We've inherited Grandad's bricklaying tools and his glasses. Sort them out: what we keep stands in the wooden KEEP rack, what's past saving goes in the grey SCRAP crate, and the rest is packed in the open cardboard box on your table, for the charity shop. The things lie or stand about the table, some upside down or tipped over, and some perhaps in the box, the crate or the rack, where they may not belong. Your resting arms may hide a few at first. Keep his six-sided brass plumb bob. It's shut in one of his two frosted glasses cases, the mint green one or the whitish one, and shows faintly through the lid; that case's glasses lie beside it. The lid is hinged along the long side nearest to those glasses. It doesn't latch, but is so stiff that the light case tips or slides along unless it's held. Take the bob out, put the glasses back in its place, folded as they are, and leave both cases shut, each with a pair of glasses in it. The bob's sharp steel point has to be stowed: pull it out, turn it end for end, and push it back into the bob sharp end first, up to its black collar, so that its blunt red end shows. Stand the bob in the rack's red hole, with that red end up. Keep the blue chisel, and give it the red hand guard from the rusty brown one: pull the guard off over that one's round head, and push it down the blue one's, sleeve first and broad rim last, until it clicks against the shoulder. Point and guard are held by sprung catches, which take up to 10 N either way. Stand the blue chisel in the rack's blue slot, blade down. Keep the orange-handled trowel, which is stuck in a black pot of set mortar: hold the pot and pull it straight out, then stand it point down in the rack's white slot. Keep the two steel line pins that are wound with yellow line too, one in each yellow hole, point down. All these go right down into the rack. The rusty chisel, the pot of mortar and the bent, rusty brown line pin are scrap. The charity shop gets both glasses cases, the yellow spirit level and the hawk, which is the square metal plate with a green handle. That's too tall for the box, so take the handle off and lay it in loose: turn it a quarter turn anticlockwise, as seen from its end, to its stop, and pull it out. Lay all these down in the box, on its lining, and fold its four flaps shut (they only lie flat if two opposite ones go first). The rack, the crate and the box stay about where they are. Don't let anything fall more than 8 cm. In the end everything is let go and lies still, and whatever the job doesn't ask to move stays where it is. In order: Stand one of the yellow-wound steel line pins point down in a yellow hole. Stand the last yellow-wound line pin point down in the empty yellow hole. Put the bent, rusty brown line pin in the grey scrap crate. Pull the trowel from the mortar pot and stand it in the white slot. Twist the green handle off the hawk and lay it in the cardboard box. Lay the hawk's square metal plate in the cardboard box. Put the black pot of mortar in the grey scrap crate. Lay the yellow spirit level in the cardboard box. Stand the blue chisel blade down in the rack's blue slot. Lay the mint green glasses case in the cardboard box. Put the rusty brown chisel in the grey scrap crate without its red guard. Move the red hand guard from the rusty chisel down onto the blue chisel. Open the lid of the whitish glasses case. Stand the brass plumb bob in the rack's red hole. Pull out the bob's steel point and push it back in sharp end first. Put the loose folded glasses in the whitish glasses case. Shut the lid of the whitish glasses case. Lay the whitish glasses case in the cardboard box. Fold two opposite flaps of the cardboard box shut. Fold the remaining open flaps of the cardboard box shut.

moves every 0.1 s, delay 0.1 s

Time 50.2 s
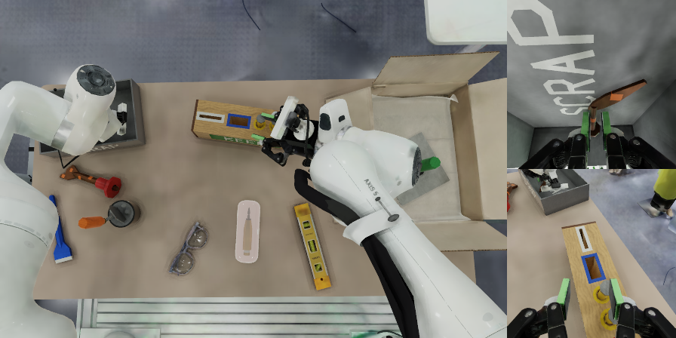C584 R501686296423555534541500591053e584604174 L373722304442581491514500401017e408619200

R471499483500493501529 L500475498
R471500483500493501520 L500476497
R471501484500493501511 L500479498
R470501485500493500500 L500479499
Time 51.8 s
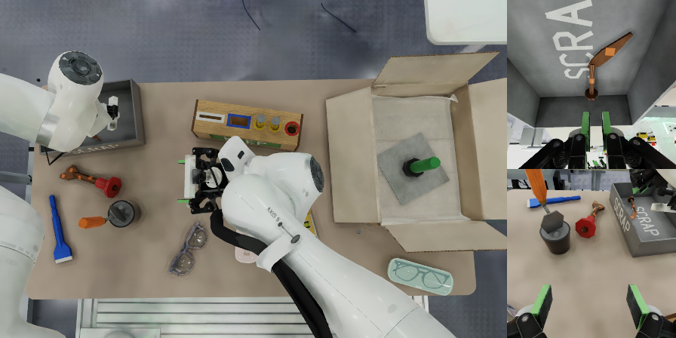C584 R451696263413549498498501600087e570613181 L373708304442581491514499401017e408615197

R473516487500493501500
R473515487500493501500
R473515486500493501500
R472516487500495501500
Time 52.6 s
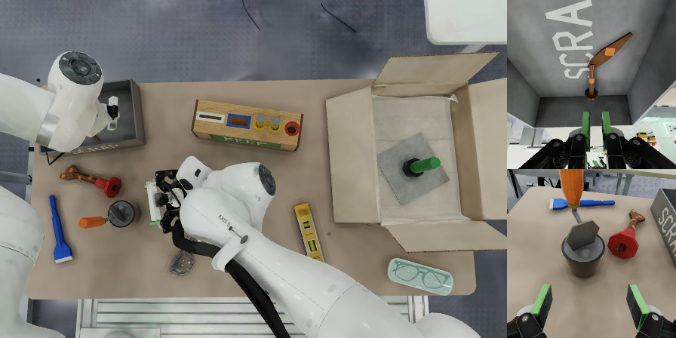C584 R431708251413547485484500599087e560624186 L373708304442581491514499401017e408615197

R487507499
R485509496
R488507498
R491504500
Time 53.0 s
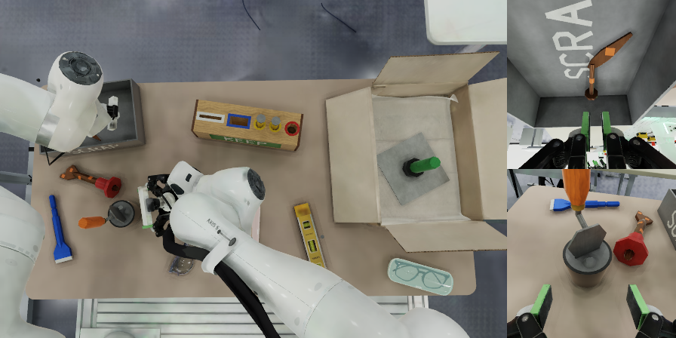C584 R425711248413547485483500599087e557628187 L373708304442581491514499401017e408615197

R493504501
R493505500
R493504499
R493503499
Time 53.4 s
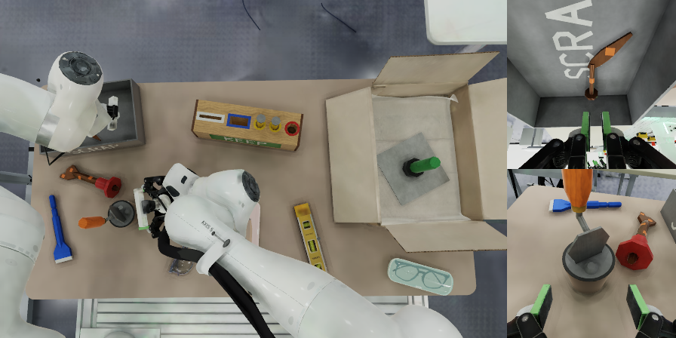C584 R423712248413547485483500599087e555629187 L373708304442581491514499401017e408615197

R493503500
R496503501
R498501502
R500500502
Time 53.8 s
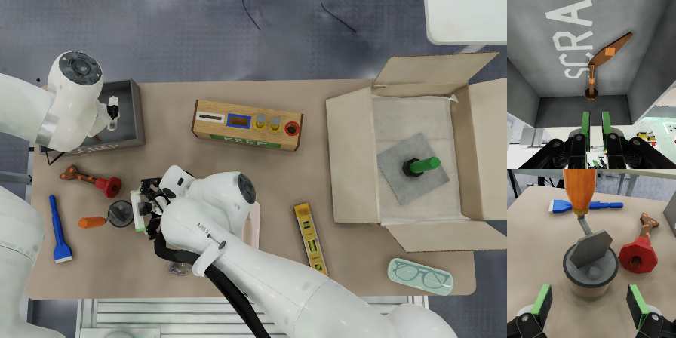C584 R421713247413547485483500599087e554630187 L373708304442581491514499401017e408615197

R500500502
R500501502
R500501502
hold
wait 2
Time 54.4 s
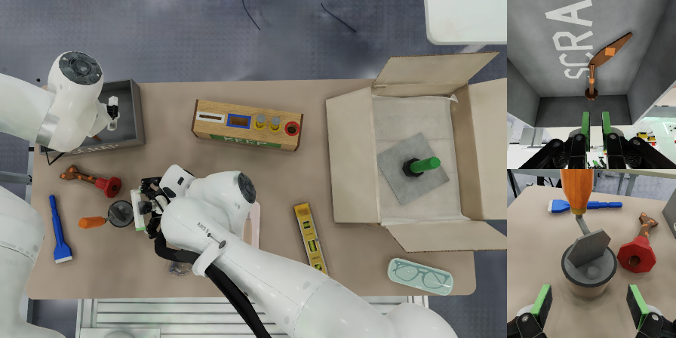C584 R421713247413547485483500599087e554631187 L373708304442581491514499401017e408615196

hold
hold
R493503499 L505490490503498495530
R487507497 L510480480505495490530
R485508497 L509478477504496489528
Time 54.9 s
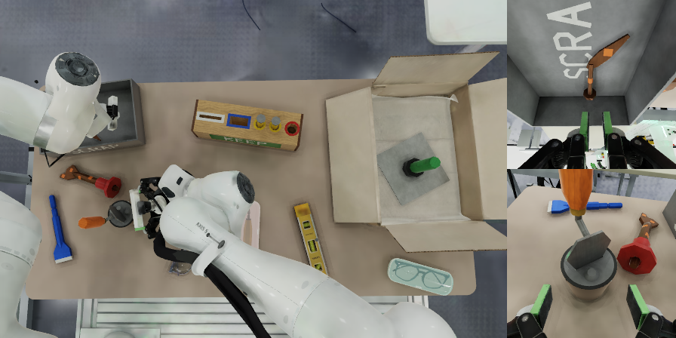C584 R419714247413547485483500599087e553632187 L376704300447585493518503402029e406612192

R488506498 L508481478503496490518
R491503499 L512485480504495489508
R492504499 L511482481504495490500
R491506499 L509479479504495490500
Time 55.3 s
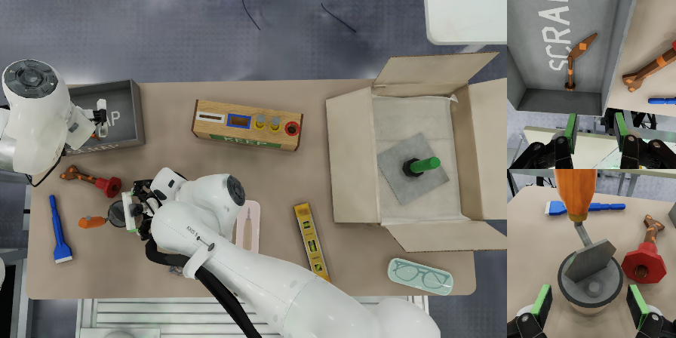C584 R415717246413547485483500599087e550636187 L379695291461592495525506403047e403603180

R490505499 L511482478504495489500
R491504499 L510483480504496490500
R495502500500500500460 L509481478504495490500
R499500501500500500460 L512482478504494488500
